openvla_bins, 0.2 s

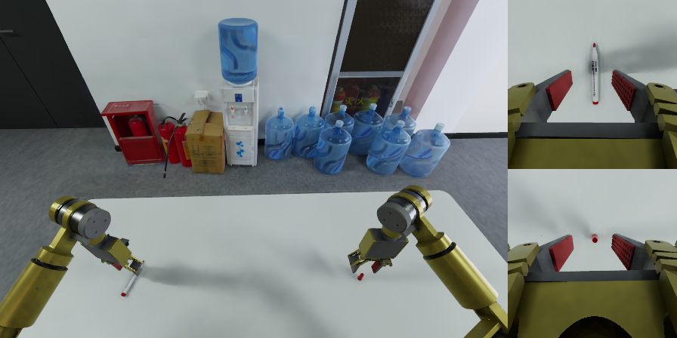R 353 319 775, -1 73 69, 100 1 1, 58. L -406 326 787, 1 68 74, 96 18 -19, 59. Base. Camera 827, 0 -73 -68

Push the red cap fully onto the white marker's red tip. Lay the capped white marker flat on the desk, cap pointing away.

128 130 129 128 128 128 185 128 133 130 129 127 128 184 128 128 128
